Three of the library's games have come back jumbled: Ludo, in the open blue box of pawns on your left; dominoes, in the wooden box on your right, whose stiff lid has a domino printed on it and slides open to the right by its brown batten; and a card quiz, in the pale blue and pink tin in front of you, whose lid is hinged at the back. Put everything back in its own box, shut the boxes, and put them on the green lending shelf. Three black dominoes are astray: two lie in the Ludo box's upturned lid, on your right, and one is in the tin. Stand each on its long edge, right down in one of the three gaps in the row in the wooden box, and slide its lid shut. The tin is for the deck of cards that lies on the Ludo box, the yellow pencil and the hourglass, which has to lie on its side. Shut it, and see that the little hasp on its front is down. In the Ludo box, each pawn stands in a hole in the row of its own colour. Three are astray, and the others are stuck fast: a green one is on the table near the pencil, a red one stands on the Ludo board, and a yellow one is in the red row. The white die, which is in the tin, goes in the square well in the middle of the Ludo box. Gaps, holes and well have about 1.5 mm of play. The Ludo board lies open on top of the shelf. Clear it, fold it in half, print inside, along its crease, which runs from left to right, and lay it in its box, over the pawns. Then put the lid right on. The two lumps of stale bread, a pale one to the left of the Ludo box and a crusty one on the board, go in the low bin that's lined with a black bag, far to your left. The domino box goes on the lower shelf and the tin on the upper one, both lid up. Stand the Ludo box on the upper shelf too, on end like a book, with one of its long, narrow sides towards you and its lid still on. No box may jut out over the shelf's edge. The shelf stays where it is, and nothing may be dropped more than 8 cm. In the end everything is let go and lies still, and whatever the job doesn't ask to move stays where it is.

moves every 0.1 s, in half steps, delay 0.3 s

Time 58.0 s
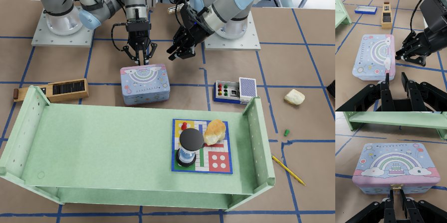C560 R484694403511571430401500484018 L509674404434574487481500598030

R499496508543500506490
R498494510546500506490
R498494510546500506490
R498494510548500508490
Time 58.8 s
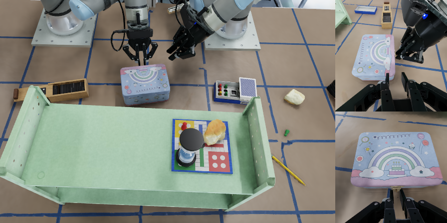C560 R483694404507589455401500484018 L509674404434574487481500598030

R498488510567502510490
R498488510570502510490
R498476510566502511490
R498466507562500509490
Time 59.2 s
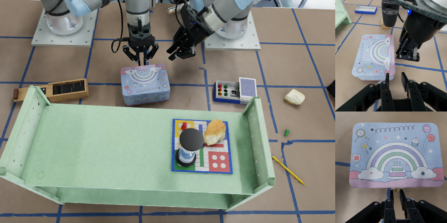C560 R483693405503597477401499484018 L509674404434574487481500598030

R499444498543500506490
R501424492528500503490
R503412482517500502490
R506402472508500501490
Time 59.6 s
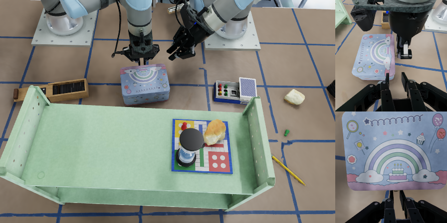C560 R483691406499600504401499484018 L509674404434574487481500598030

R507402461
R508402452
R508412447
R509420444
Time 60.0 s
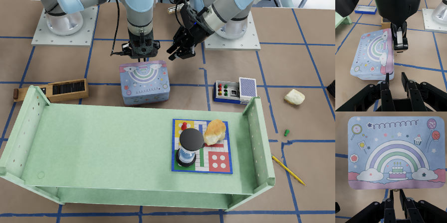C560 R483681404497599514401500484018 L509674404434574487481500598030

R507442458
R505462471
R502480483
R501490492
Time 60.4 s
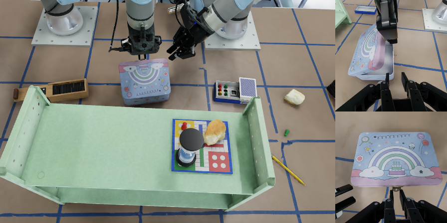C560 R484671398497599515401500484018 L509674404434574487481500598030

R501496494
R500498497
hold
hold
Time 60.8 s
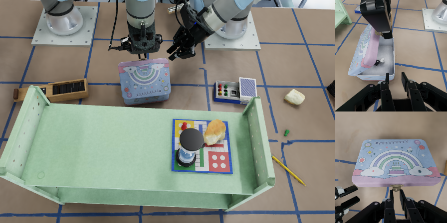C560 R485667396497599515401500484018 L509674404434574487481500598030

hold
hold
R500502503500500500514
R500502503500500500511
R500502503500500500511
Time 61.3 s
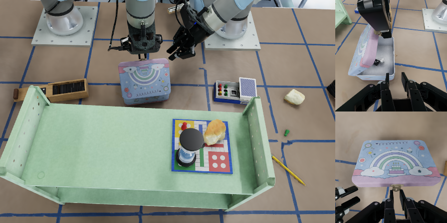C560 R485667395497599515401500484018 L509674404434574487481500598030

R500500503500500500511
hold
hold
hold
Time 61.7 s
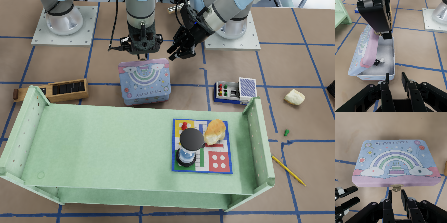C560 R485667395497599515401500484026 L509674404434574487481500598030

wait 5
R495502522497500500472 L485518497
R491502546496498498472 L471538495
R491514540474486490472 L455556492
R493524526454472481490 L445570493500502500500
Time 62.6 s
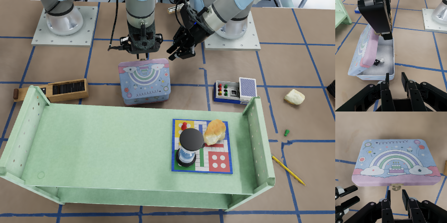C560 R485667396497599515401500484028 L509675404434574487481500598030

R495534507435462473488 L442570493
R497540493421454469500 L442568493
R497540484414450467500 L447562494
R498540481410448465500 L451558493
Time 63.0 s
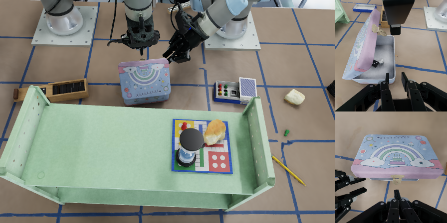C560 R484668400501600506402502479000 L504680403434574488481500598030

R498534481418452469500 L463542496
R497528487426456472500 L476528496
R495518491446470482500 L486514496500500500470
R495512497464480488500 L492506496500500500470
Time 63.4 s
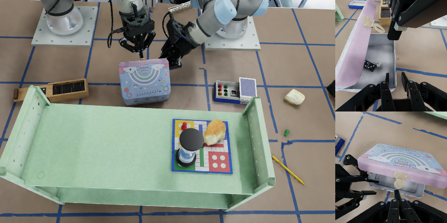C560 R484674398517595474409505459000 L498688402434574488482500598030

R497506500481490492500 L497502497500500500470
R497504500492494496500
L500500497499500498480
L500498497499500498495
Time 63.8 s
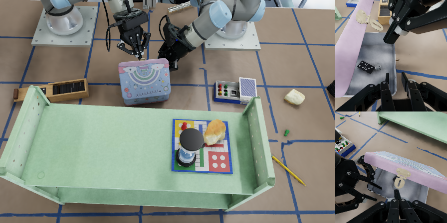C560 R484676396530584455416501445000 L496691402434574488482500598026

hold
hold
hold
hold
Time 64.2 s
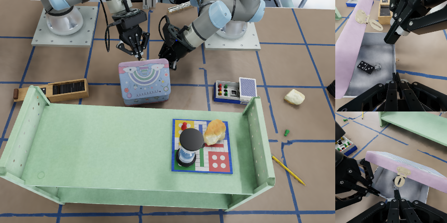C560 R484676396532582453417500444000 L495691402434574488482500598004

hold
hold
hold
hold
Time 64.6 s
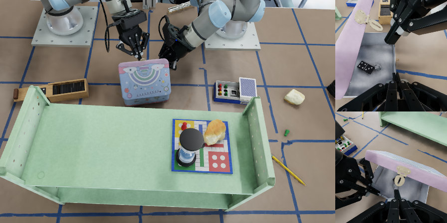C560 R484677396532582453418500443000 L496691402435575488482500598004

hold
hold
hold
R503476485
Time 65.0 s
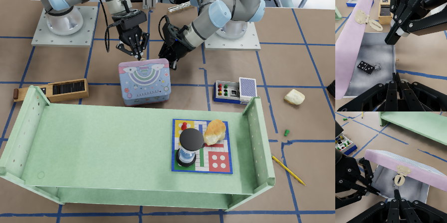C560 R483677396532582453417500444000 L495690402435575488482500598004

R506454467
R509436444
R511424424
R514426406
R517432394
R518448382
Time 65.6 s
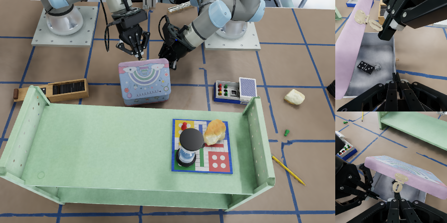C560 R484672393532582453417500444000 L495690402435575488482500598004

R519462377
R517480381
R516492387
R512500416 L500500500500500500525
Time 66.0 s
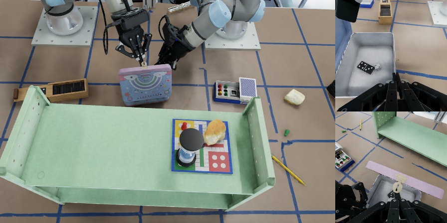C560 R486664381532582453417500444000 L495691402435575488482500598004

R509504444 L500500500500500500525
R503504469 L500500500500500500525
R502504483 L500500500500500500525
R499502493 L500500500500500500517
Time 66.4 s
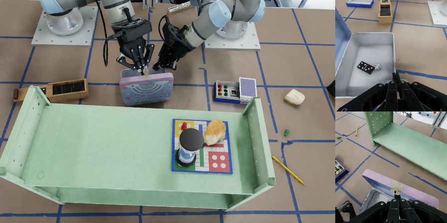C560 R488662368532582453417500444000 L495691402435575488482500598004

R499502496
hold
hold
hold
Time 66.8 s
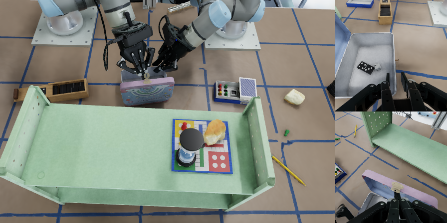C560 R489662365532582453417500444000 L495691402435575488482500598029

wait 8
R491476515 L517482505
R481452528 L533462506
R455450536499476514540 L543438506497512493500
R430456541497450528540 L547418503493526485500
R408478539494418546540 L522422490485554469500
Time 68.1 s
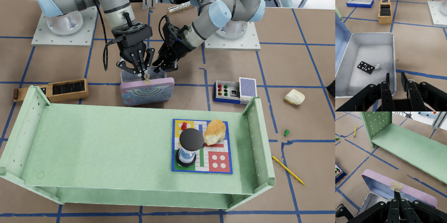C560 R488662365532582453417500444000 L496690402435575488482500598029

R390496535493396558540 L500432477476580455500
R380512533492378566540 L476460468472600443500
R373520531493370570526 L462486459468614436500
R372524529494364569517 L451514452467620431500
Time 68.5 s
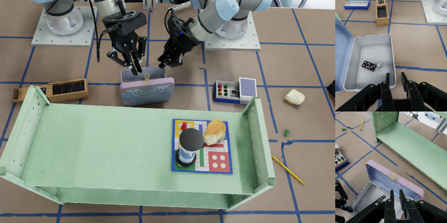C560 R481657370531585458429491430024 L501682402438578493492504600029

R369526529497358567517 L444532447466622430500
R365526527501352561500 L444544447467618431500
R363526528504346556500 L444548447468612436500
R361526528507342551500 L451542455474596446500
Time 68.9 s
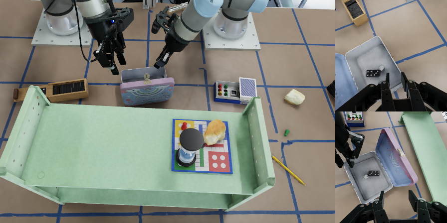C560 R467659374525592470477475406056 L497680397460592505538512592029

R358526528512338547500 L459536462479580455500
R358526528515338544500 L471524474485554469500
R361526528517340543500 L482514484489534480500
R376522525516358536500 L490508490494518489500
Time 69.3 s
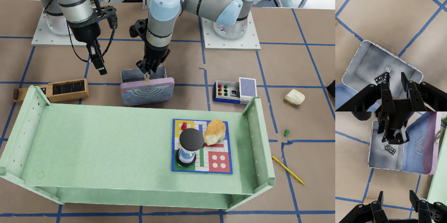C560 R452662377517597482535477409058 L491685391489599504578506563029

R394518522515378531500 L495504497498510494500
R424512515512412521500 L496502498
R452508508509446514500
R474504503505470506500
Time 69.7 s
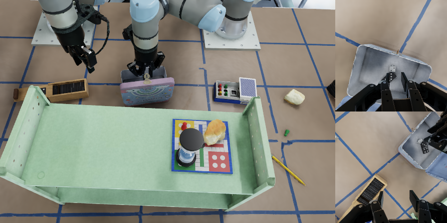C560 R438665380507600495583491444058 L489688389500600500588500548029

R487502500503486503500
R493500498501494502500
R496500498
hold
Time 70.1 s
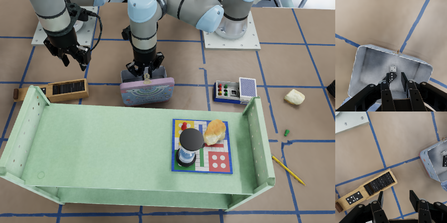C560 R431666381500600500595500470058 L488688389501600500589499546029

hold
hold
hold
hold
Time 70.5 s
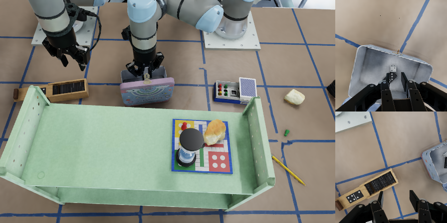C560 R430666381500600500596500472058 L488688389501600500589499546029

L497518500
L496536501
L494552499
L494564502
L496562501
L497558503
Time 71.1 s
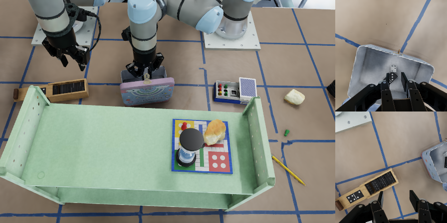C560 R430666381500600500596500472058 L488689389500600500589500546029

L498544501
L500534503
L500522503
L500514503
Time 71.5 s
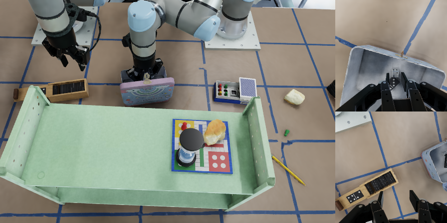C560 R430666381500600500596500472058 L487697389500600500589500546029

L498508501500500500472
L498506501500500500472
L498504501500500500472
hold
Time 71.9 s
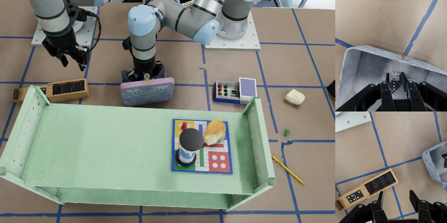C560 R430666381500600500596500472058 L487699389500600500589500546029

L500500500500500500481
L501500502500500500486
L501500502500500500486
L501500502500500500486
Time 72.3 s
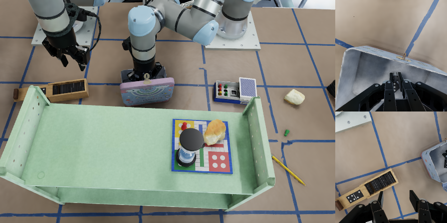C560 R430666381500600500596500472058 L487700389500600500589500546015

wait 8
L501472502
L501444502
R527510501500500500479 L530406499500488500490
R554520503500500500479 L556374490498476501490
R600538506500500500479 L601364488498458501490
R637552507 L635362486498446501490
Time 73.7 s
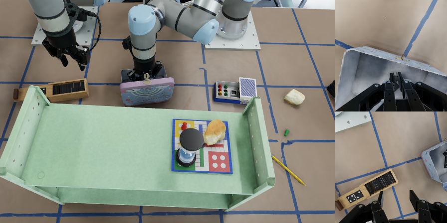C560 R430666381500600500596500472058 L488698389501600500589499546015

R670564509500500500494 L668388485500436500490
R691572510 L691414485500428500490
R703578513 L706454485500426500490
R712580514 L714486484500426500490
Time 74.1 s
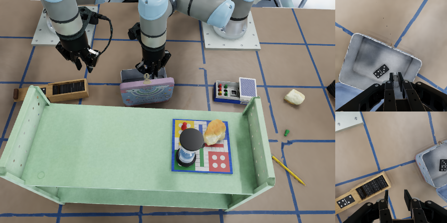C560 R440670382500600501596500472037 L498683388500600500581500559015

R707578515 L719510485500426500490
R702576514 L719526485500428500490
R672566512 L719534485500428500490
R645556511 L719538485498428501490
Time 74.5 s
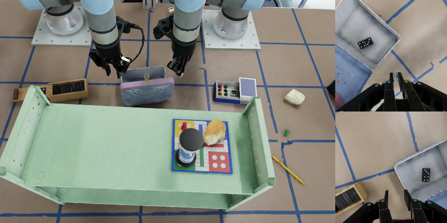C560 R464679383500600501596500472037 L522676385500600500560500580015

R599540508 L712538485498430501490
R563524505 L704538484498434501490
R534514504 L656548489500450500490
R517506502 L610558493500464500490
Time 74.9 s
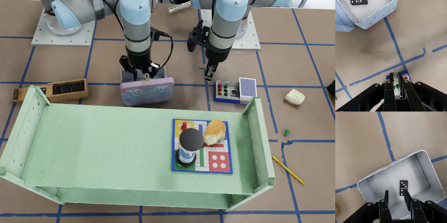C560 R485687385500600501596500472037 L548680383500600501533499594015

R507502499 L567548497500478500490
R504502499 L536534499500488500490
L518520501
L510508500
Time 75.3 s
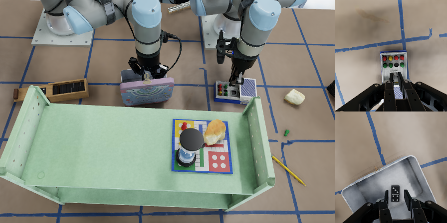C560 R490689385500600501596500472037 L568686382500600500511500599015

L504504499
hold
hold
hold
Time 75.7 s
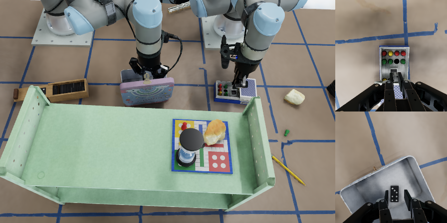C560 R491690385500600500596500472037 L571689382500600500507500600015

hold
L500502500490500490490
L500506500481500482490
L502510499469500474490
L502512499461500467490
L502512499455500464490
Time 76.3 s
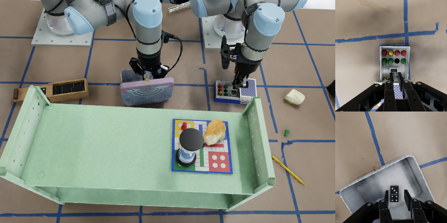C560 R491690385500600500596500472037 L571690382501600499507501600015

L503512500454500462490
L503510500457500463490
L501510502460500466490
L501514502470500475490
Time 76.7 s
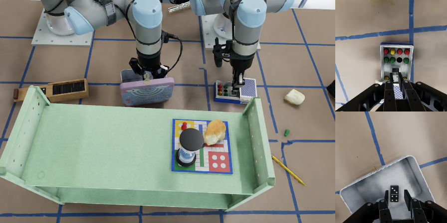C560 R491690385500600500596500472037 L572691381513598485508514599015

L500520503480500485490
L498520501490500490490
L498520501495502497490
L498516501
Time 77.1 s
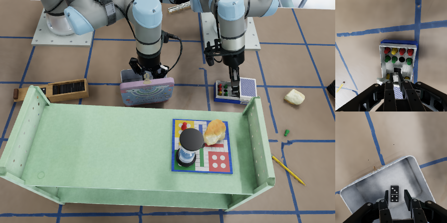C560 R491690385500600500596500472037 L572693381526591469511529595015

L500510500
L497506503
L495502504
L495502507
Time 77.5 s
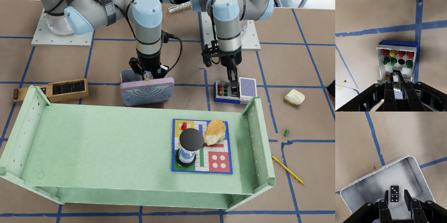C560 R491690385500600500596500472037 L572695381529590466512532594015

L493500508
L495500507
L495498504
L498500501511500507490
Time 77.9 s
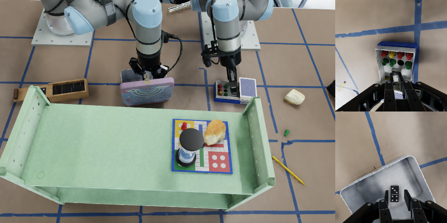C560 R491690385500600500596500472037 L572696382528590466512532594015

L502500499521500516490
L502500496530500525490
L502500496535500531490
L502500496538500534490
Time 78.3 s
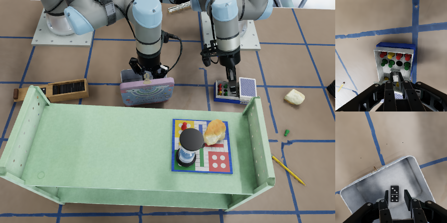C560 R491690385500600500596500472037 L571696383528590467512531594015

L502498496539500535490
L502498496540500537490
L502498496542500536490
L500498497531500529490
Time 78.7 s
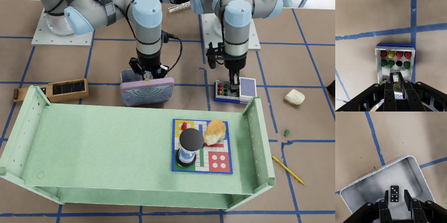C560 R491690385500600500596500472037 L571697382517597480509519598015

L500500497521500519490
L500500500512500511490
L500502500507500505490
hold
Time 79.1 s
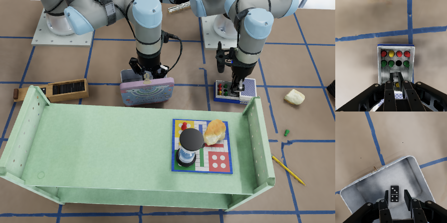C560 R491690385500600500596500472037 L572697382503600496507504600015

hold
L499500498501500502514
L499500498500500500508
L500500497500500500508
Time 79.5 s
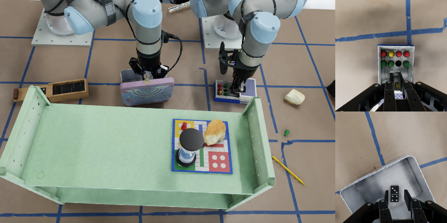C560 R491690385500600500596500472037 L572697382499600500507500600015

L500498497500500500508
L502498499500500500506
hold
hold
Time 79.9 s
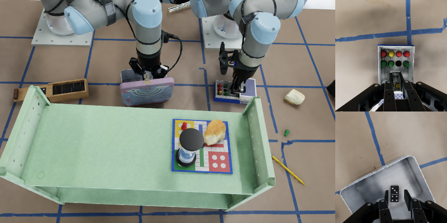C560 R491690385500600500596500472037 L571697382499600500507500600021

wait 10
R499518498500502500500
R499538498500506500500
R499556498500506500500
R497568500500506500500
R497564500
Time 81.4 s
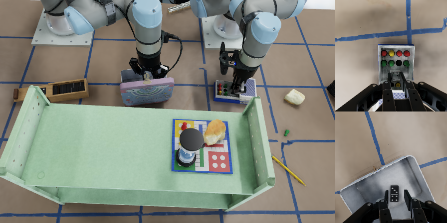C560 R491690385500600500596500472037 L572697382499600500507500600023

R497560500
R497546500
R497534500
R498522501
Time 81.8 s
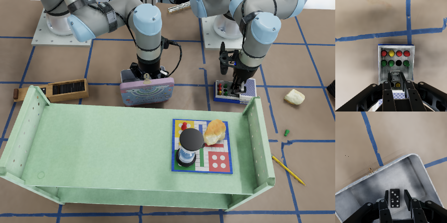C560 R491697385500600500595500469037 L572697382499600500507500600023

R498514501
R498508501500500500464
R498506501500500500464
R498504501500500500464
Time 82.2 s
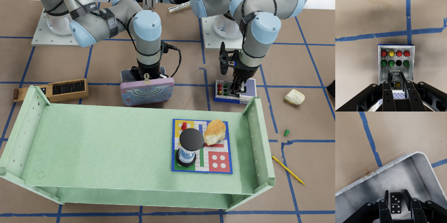C560 R491701385500600500595500469037 L572697382499600500507500600023

hold
R498502501500500500477
R498502501500500500477
R498502501501500502477
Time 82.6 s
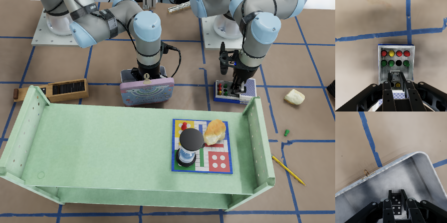C560 R491702385500600500595500469023 L572697382499600500507500600023

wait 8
R498472501 L500472500
R498444501 L500442500
R493404503500500497490 L451432503503484503500
R490370500 L405430507506470508500
R439370508497490477490 L350442511510452512500
